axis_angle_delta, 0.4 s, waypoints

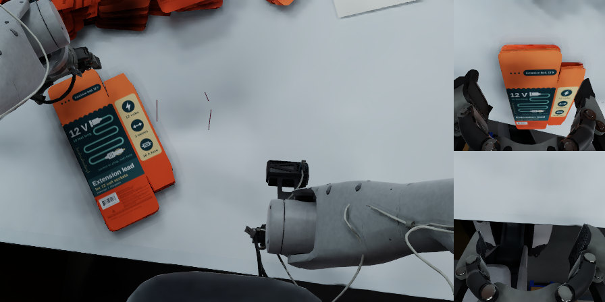R 266 -99 96, 0 1 -100, 7 -100 -1, 112. L 509 331 72, 1 0 -100, 55 -84 1, 111. Camera 193 -2 1316, 17 2 -98, 13 -99 0

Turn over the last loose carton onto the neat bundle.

right rotation: 0.11 -0.85 0.51 0.1; gripper: 11.3
left position: 0.1 0.1 2.6; rotation: 0.38 -0.36 -0.86 0.4; gripper: 11.3
